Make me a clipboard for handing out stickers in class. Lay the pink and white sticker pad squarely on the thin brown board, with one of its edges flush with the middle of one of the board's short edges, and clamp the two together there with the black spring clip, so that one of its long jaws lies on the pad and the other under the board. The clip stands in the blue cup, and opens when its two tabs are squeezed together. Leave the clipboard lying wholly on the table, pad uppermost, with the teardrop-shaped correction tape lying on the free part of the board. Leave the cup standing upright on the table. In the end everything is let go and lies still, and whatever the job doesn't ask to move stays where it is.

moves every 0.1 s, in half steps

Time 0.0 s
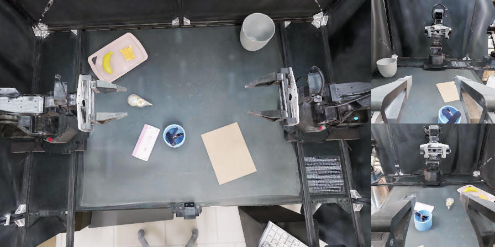C579 R540646296400500497497501600063 L459653297600502507493503600063

R482518499503500484500
R464536500506500470500
R456546500506500460500
R456546500508500458500
R462548498508498460500
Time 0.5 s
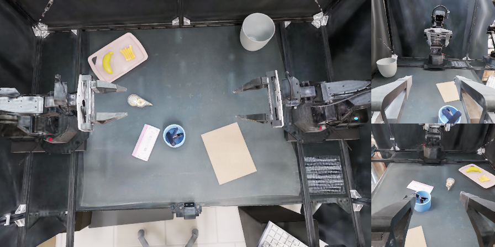C579 R533656295403523496496498600063 L459653297600502507493503600063

R464552498508498460500
R470554498506496460500
R474552497506494460500
R478552497504496460494
R480550495502496460494
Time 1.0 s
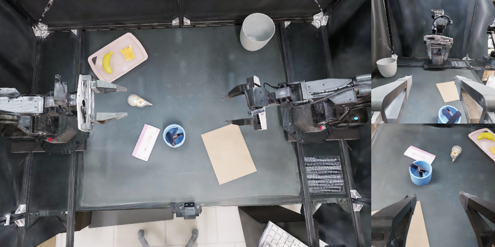C579 R527673294418558495490494599059 L459653297600502507493503600063

R486550493502494460500
R490552493502492460500
R492550492500492462500
R496548492500492462500
R500548492500492462500
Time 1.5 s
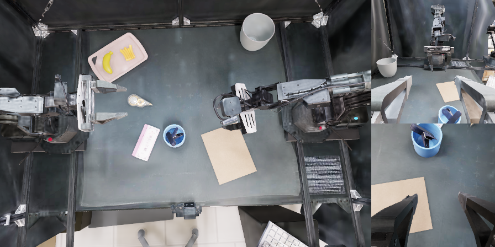C579 R527687292440580492482496598058 L459653297600502507493503600063

R501546490500490462500
R505546490498490462500
R505542488496490462500
R509540488496490464495
R511540489496490464495
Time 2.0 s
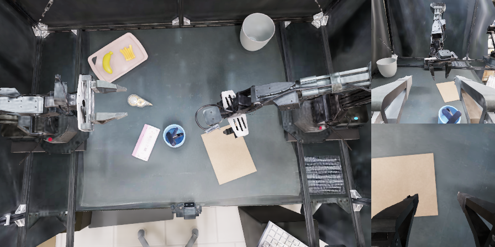C579 R530703289474596487473505596054 L459653297600502507493503600063

R502520492497494478500
R502518492495494480500
R502514492495492482500
R502516494495494480500
R498504496497496490500
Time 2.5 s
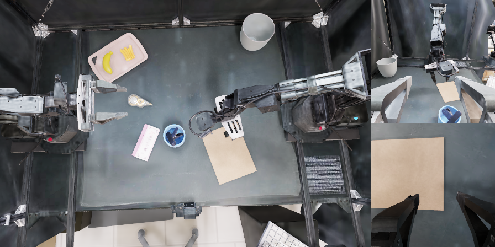C579 R533710288494599484469513594053 L459653297600502507493503600063

R496500496496496492500
R496500496496496492500
R496500496496496492500
R496500496496496494500
R496500498496498494500
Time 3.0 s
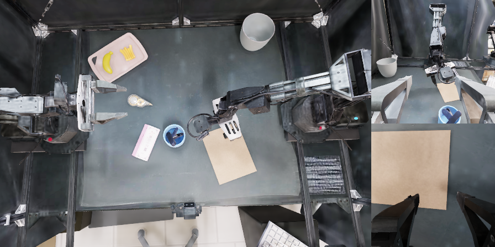C579 R535714287505598482468518593053 L459653297600502507493503600063

R494500498496498494500
R494496498498498496500
R492490498
R490488499
R490486499
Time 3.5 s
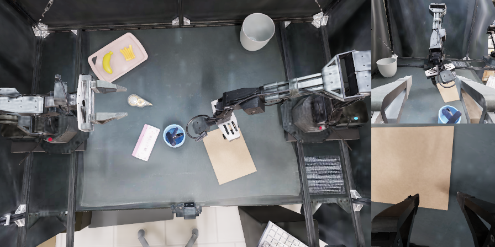C579 R536716286509598482469520593053 L459653297600502507493503600063

R488484499
R490486501
R490488499
R492488500
R496490500
R496492500
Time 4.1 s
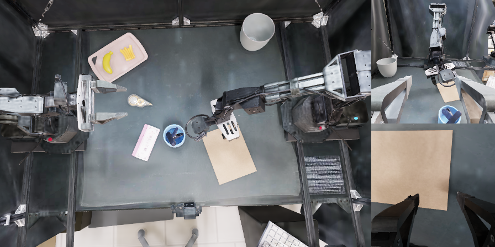C579 R535714286508598482468520593053 L459653297600502507493503600063

R498496500
hold
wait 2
R500516500
R500526502
R502536502
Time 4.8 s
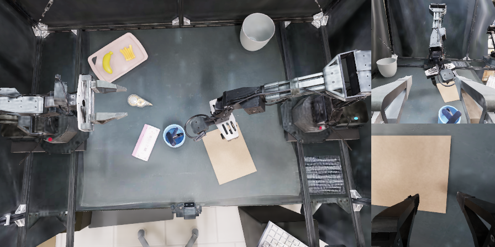C579 R533715286505598481467519593053 L459653297600502507493503600063

R510534503
R514534501500500494500
R514532501
R514534501
R514532501
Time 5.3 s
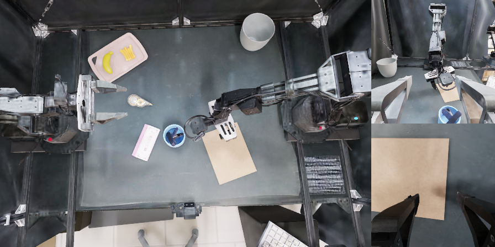C579 R532719286505598481467519593053 L459653297600502507493503600063

R516528501500500494500
R514526501
R516528501500500494500
R516526499500500494500
R516522499500500494500
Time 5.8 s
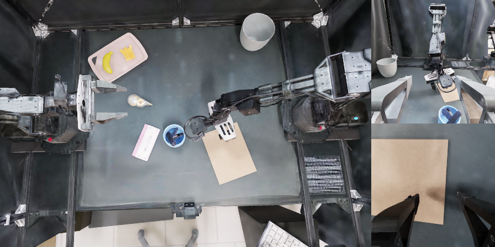C579 R532721287504598481467519593053 L459653297600502507493503600063

R516516501500500494500
R516516499500500494500
R516514499500500494500
R516516501500500494500
R510510501
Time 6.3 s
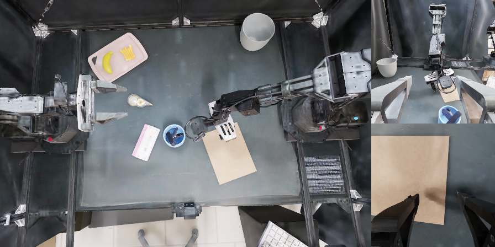C579 R533723287506598481467519593053 L459653297600502507493503600063

R508506500
R506506500
R506506500
R506506500
R506506500
R506506500
R508506498
R506506500
R506506500
R506506500
R506506500
R509502488
R515500477
R522500459
R525500447500502498500
R525500441
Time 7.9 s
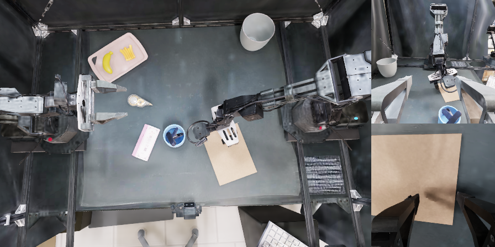C579 R536723281506598482470519593053 L459653297600502507493503600063

R525500441500502498500
R525500441500504498500
R523500443
R523500443500502500500
R523500443500502500500
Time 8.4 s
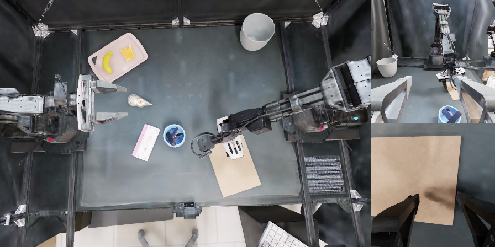C579 R540723270506598481473519594053 L459653297600502507493503600063

R523500443500502500500
R523500441500502500500
R521500443500502500500
R523502443500502500500
R521500445500504500500
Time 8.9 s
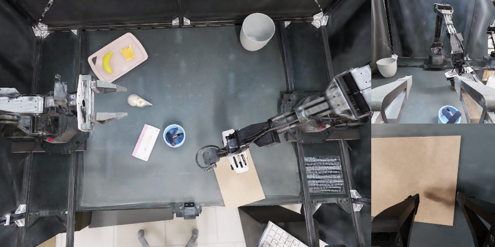C579 R543723260505598481476519595053 L459653297600502507493503600063

R521502445
R514500461
R508500464
R510502466500502500500
R510502461
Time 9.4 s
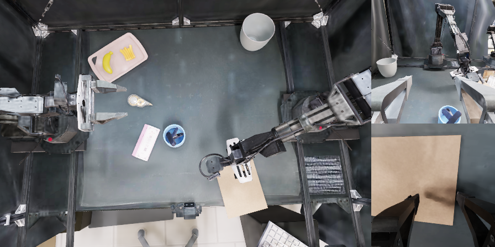C579 R546723252505598481479520596053 L459653297600502507493503600063

R508502470
R506500472
R505502474500500500500
R506502472
R504500472
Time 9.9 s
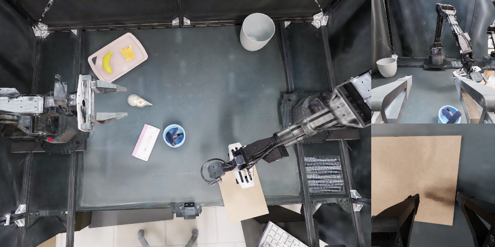C579 R547723248505598481479520596053 L459653297600502507493503600063

R506502472500500500500
R505502474
R503502480
R501502484
R501502488
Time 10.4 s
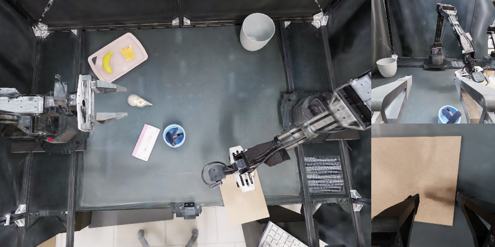C579 R548723245505598481480520596053 L459653297600502507493503600063

R501502488
R503502490
R503502490
R501500490
R500500492
R502502492
R502502494
R500500494
R502502494
R502502494
R500502494
R500500496
R500502496
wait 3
R500500496
R500502496
R500482502 L499528512505496514500
R497464512 L499558524513492527500
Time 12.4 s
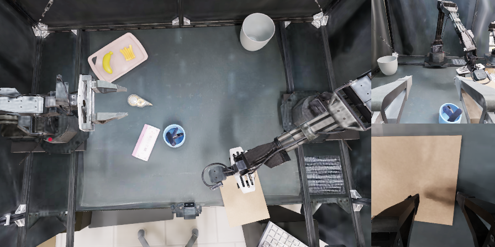C579 R549722245506598482480519596053 L459656298599507508492501600063

R495464510 L499550522511492523500
R466446504498506508500 L495552518509494525500
R444434501497514510500 L493558512509496527500
R434428500499516510500 L491566514508496529500
R426434504502520508495 L487568509506498528494
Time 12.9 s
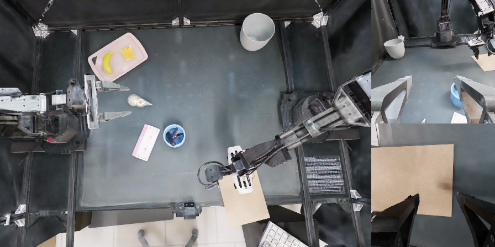C579 R543713245504598482485518597052 L458667302596525513489491599062

R417438507504522506495 L484568505506500528494
R415444511506524504500 L482568503506502530500
R437462511506518504500 L488550503505502520500
R437466515508520502500 L484548499505504520500
R427464518508524502500 L480558495505508524500
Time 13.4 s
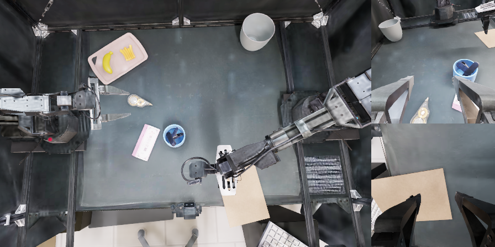C579 R530705246501599486500514599048 L455679302590541513493485599058

R415458521510526503500 L476566493504508528500
R410462533512530503500 L471570488500512530495
R412464535514532503500 L467572482498516532495
R426468534512528503500 L471562482494512528500
R426468538512530503494 L469562474489514525500
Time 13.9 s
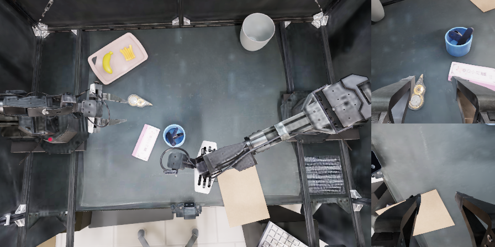C579 R514700251501600495522504597047 L449693299580560506507480598053

R422468542514534503494 L464566468490518528500
R436472539512528503500 L469552472491512522500
R437474545514530503500 L468550464489516523500
R431474550516534503500 L464556454489524525500
R448474541512526505500 L472544464489518519500
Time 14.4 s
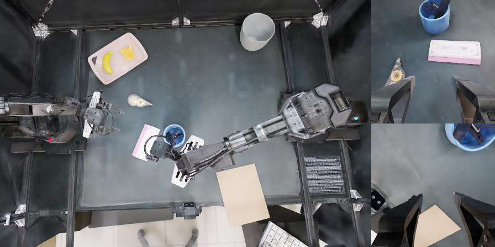C579 R501698258503600505543494590043 L442704292567573491525488596053

R447478549512530505500 L472542460485518521494
R443478555514536505500 L468546454483522523494
R456480544512528505500 L476534463485516517500
R459482550512526505500 L487518481489506509500
R461484548512528505500 L492508492496500504500
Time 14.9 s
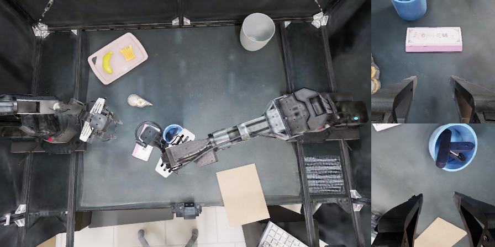C579 R493699266505599513561486578043 L438710286557579478536499593048

R461482546512528505500 L494504496
R474480537510518505500 L496502494
R478482533508516504494 L494504494
R480486531508516504494 L496502496
R480488531508516504500 L498500496
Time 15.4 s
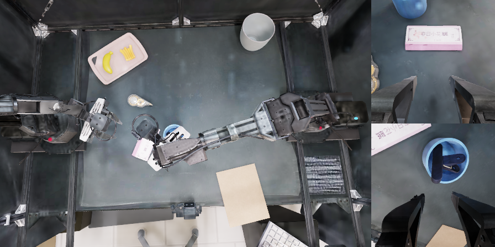C579 R489700270508598519569481569037 L438711286557580479536500593048

R480486529506514506500
R482484529506514506500
R482484529506514504500
R482484529506514504500
R484484529506512504500
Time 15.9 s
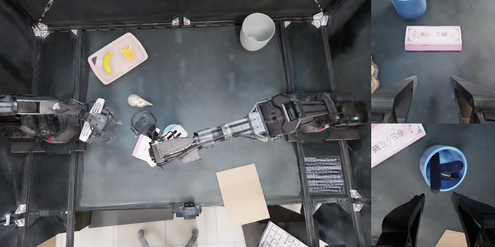C579 R488702273511597521574478564037 L438711286557579478536500593048

R487480523504508506500
R489476519504506506500
R491476516502504506500
R491476514502504506500
R491474516502504506500
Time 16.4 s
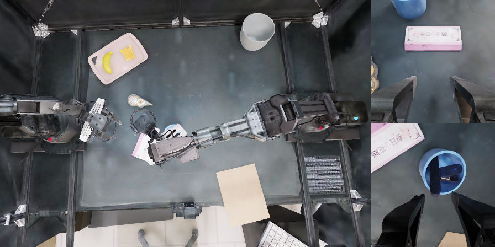C579 R487703274511597522575477562037 L438711286557579478536500593048

R493476514502504506500
R493480510
R498484504
R498484500
R500488498
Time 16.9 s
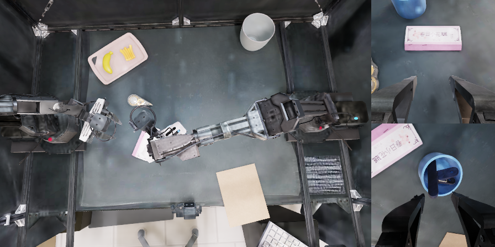C579 R486701276510597523577478561037 L438711286557579478536500593048

R500494498
hold
hold
hold
R500514500
R500528500
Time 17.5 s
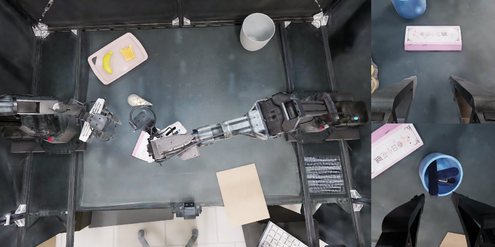C579 R486701276508597522577479560037 L438711286557579478536500593048

R504532500
R504530500
R504528500
R504526500
R504520500
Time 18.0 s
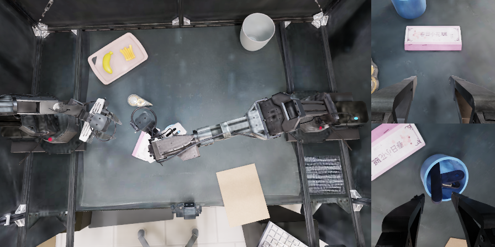C579 R485705276508597522577480561037 L438711286557579478536500593048

R504520500
R504524498
R504526500
R506528500
R506524502
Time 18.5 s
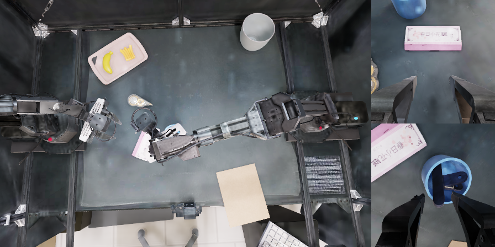C579 R485707276507597522577480561037 L438711286557579478536500593048

R506518502
R506516502
R506516500
R504514502
R506514500
R506514500
R504512500
R502510500
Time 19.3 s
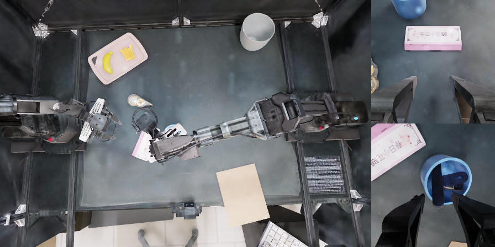C579 R486708276508597523577480561037 L438711286557579478536500593048

R502510498
R500506498
hold
hold
hold
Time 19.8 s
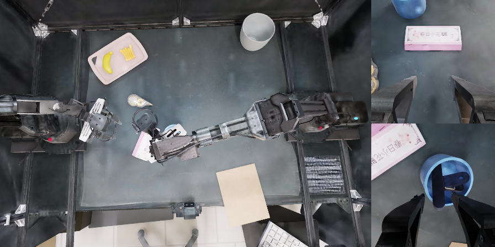C579 R486710276509597523577479561037 L438711286557579478536500593048

hold
hold
R500498502500500500464
R500498500500498500464
R498498500500498502478
R498498502500500500484
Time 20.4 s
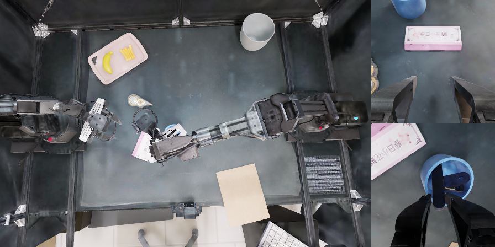C579 R486710276509597522577479561018 L438711286557579478536500593048

R500498500500500500484
R500498502500500500484
hold
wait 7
R502482494
R505462486
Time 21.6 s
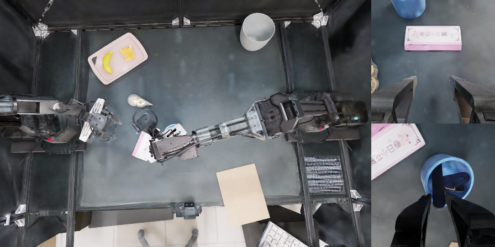C579 R486709276510597523577478560018 L438711286557579478536500593048

R505432484
R503408482
R511400483507502510490
R517402483517504517490
R525424491527506522490
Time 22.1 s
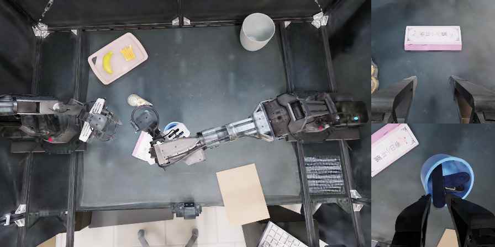C579 R488695275507596527579478558018 L438711286557579478536500593048

R534448496535506522490
R536462502539502524490
R534468504539500526490
R534468504538496528490
R532470506536494530490
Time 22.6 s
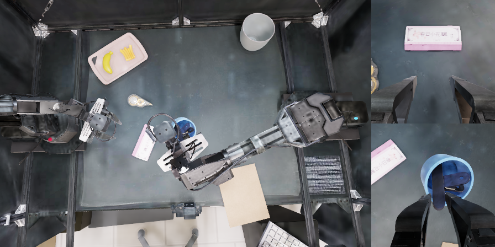C579 R495687276493585552584477549018 L438711286557579478536500593048

R532474504536490530490
R530474502534488532490
R528476498532482532490
R526478495530478532490
R525480489528474530490
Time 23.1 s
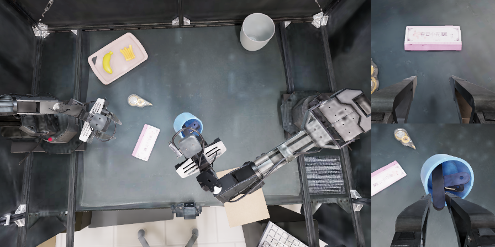C579 R502682276467564569584486553018 L438711286557579478536500593048

R527486487526472530490
R527488481522468529490
R527492477521464527490
R530498474519462523490
R532504470519460521490
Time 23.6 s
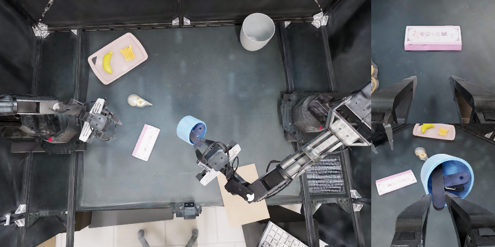C579 R508680271439545565571494570018 L438711286557579478536500593048

R536512466515458519490
R538516464513456515490
R544524464511454511490
R546530464512454509490
R552538465510454505490
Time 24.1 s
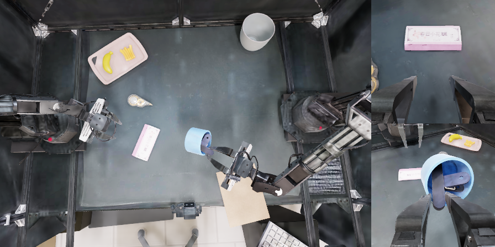C579 R517684264417533544546496589018 L438711286557579478536500593048

R558544465510452503490
R564552469510452499490
R566558474510454495490
R547542483508470494490
R549546489508472492490
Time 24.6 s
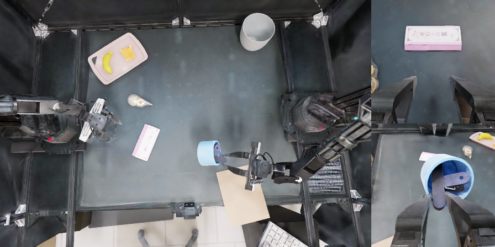C579 R529693258408533519517492598018 L438711286557579478536500593048

R555552491509470490490
R552548493509472490490
R554554497509472488490
R556558501511472487490
R556558501511474487490
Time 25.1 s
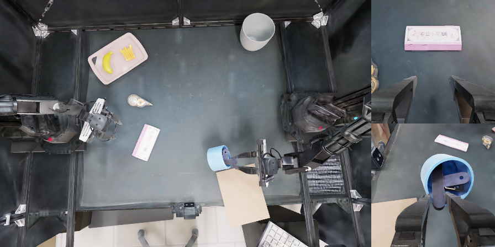C579 R538702256408539502498489599018 L438711286557579478536500593048

R538540504509484490490
R532540508510488493490
R530540510510490493490
R532544510513488491490
R526540509513490491490
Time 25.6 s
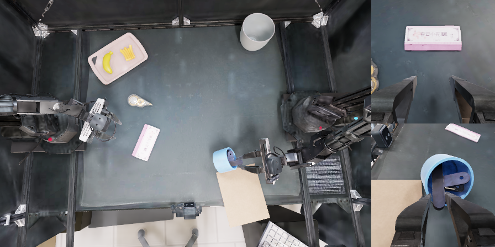C579 R545708255411544494486486598018 L438711286557579478536500593048

R523536513511494491490
R521532513510494493490
R519532511510494495490
R523536513510494493490
R523538513511496491490
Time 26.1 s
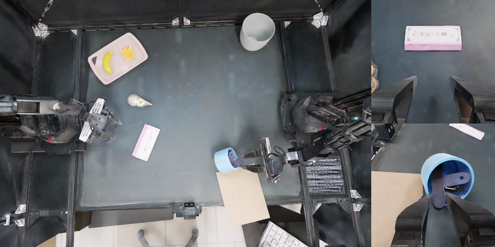C579 R546710255412546491482483597018 L438711286557579478536500593048

R523538513509496490490
R521536511509496490490
R519534511509496490490
R519532511509498490490
R517532511509498490490
R517532511508498492490
R517530511508498492490
R517532511508498492490
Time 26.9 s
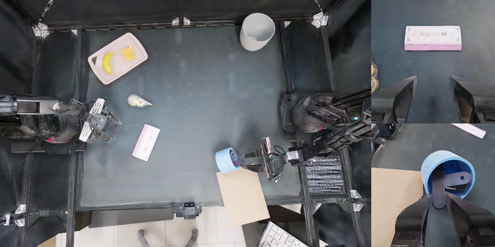C579 R547711256412546491481483597018 L438711286557579478536500593048

R517530511508498492490
R517530511508498492490
R515530511508498492490
R515530511508498492490
R515530511508498492490
R517530513508498492490
R515528511506498492490
R516528509508498492490
R515530511509498490490
R515528511508498492490
R515530511508500492490
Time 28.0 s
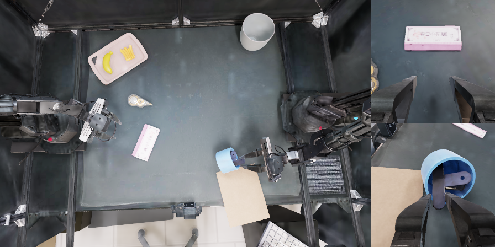C579 R547711256412546490480483596018 L438711286557579478536500593048

R515528511508498492490
R513528511508498492490
R513528511506500492490
R513526511506500492490
R513528511506498492490
R519542513511498491490
R523554515513498487490
R523554515513498487490
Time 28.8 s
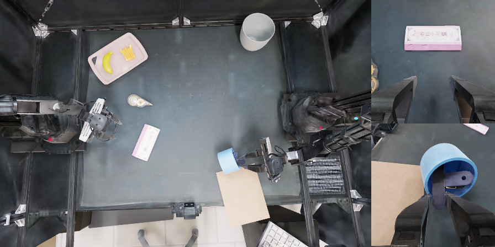C579 R549714256413549491479482596018 L438711286557579478536500593048

R519548517511498489490
R517542517509500490490
R515540517508498492490
R517538519510498493490
R515536517510498495490
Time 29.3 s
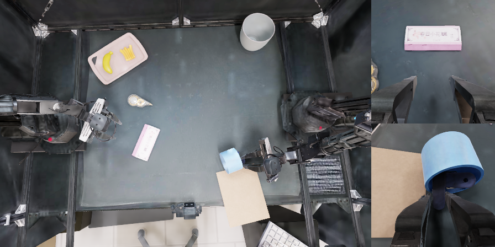C579 R550719256415552490477481596018 L438711286557579478536500593048

R511536519508502496490
R513538517508500494490
R513536519508500492490
R513534519509500490490
R513534519509500490490
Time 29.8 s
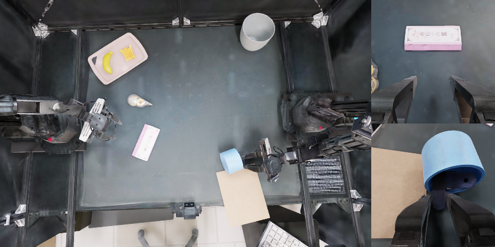C579 R550720256414550490478481596018 L438711286557579478536500593048

R513534519509502490490
R513534519509502490490
R513532519509502490490
R515534521509502490490
R513534519509500490490
R513534519509500490490
R515534519509500490490
R515534521509502490490
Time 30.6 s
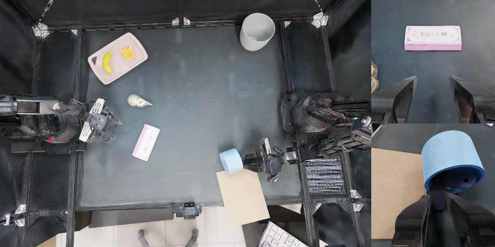C579 R550720255414550490478481596018 L438711286557579478536500593048

R515534521511502491490
R515534519511500491490
R515534521509502490514
R513534521511502491512
R513530519509500490509
R513524513508498492500
